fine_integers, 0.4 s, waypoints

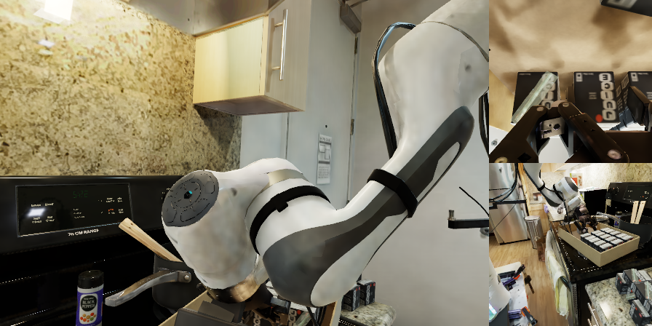R 542 35 49, 5 -72 -70, 100 7 0, 57. Camera 330 532 325, 46 -89 0, -89 -46 5
54188,3536,4887,16763,18032,-7111,5662

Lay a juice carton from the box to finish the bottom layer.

54118,1311,4294,16767,18134,-6921,5629
